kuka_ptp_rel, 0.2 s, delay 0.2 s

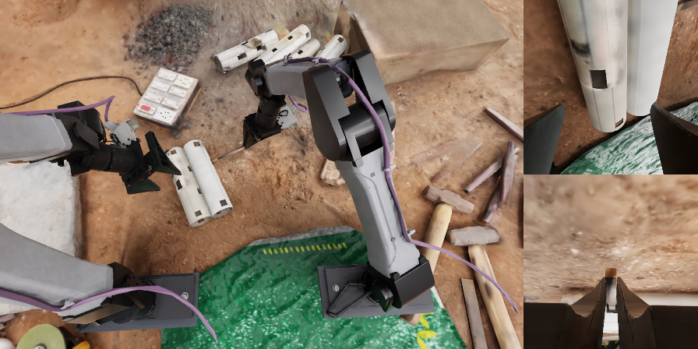R joints 24 150 109 -51 -14 89, 396 19 39, -12 21 -97, -91 -42 2, 9. L joints 18 106 48 -28 30 -5, 270 234 104, 21 -45 -87, 31 -81 50, 78. Camera 52 1 661, 36 -3 -93, -5 -100 1

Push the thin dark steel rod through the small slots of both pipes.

R: PTP_REL {A1 -0.07, A2 0.21, A3 0.37, A4 -0.17, A5 -0.01, A6 -0.07}
R: GRIP(0.0)
L: PTP_REL {A1 -1.46, A2 2.53, A3 -0.45, A4 3.71, A5 -0.10, A6 -1.81}
L: GRIP(79.2)
